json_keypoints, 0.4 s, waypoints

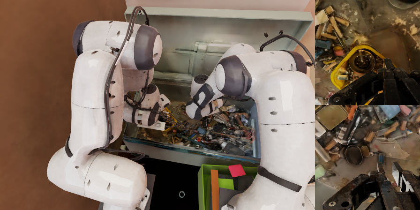R 505 -17 61, -1 0 -100, -49 87 0, 20. L 382 200 121, 0 0 -100, 0 100 0, 0. Camera -51 20 1076, 49 18 -85, 19 -98 -9
{"right": {"points": [506.5, -17.0, 181.0, 515.3, -34.5, 60.9, 495.5, 0.6, 61.1]}, "left": {"points": [382.4, 199.8, 241.2, 382.2, 210.1, 121.2, 382.2, 190.1, 121.1]}}

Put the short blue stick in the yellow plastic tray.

{"right": {"points": [508.7, -14.8, 168.6, 518.9, -32.0, 48.6, 498.8, 2.9, 48.6]}, "left": {"points": [382.5, 199.7, 241.3, 382.4, 210.0, 121.3, 382.4, 190.0, 121.2]}}
